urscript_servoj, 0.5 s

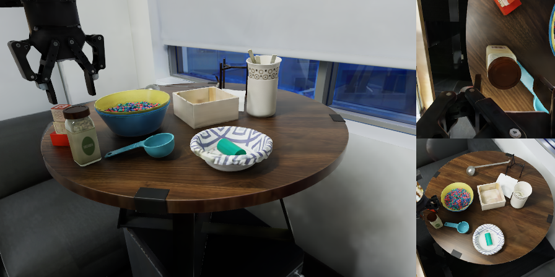R joints -13 -42 17 -160 12 119 83, 321 21 131, 0 0 -100, 100 -1 0, 64. Camera 152 -479 258, 65 64 -42, 69 -72 -3
servoj([-0.2340, -0.7413, 0.2902, -2.7890, 0.2179, 2.0760, 1.4532])
rq_move(69)

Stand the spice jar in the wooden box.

servoj([-0.2191, -0.6692, 0.3003, -2.8458, 0.2318, 2.2009, 1.4630])
rq_move(67)
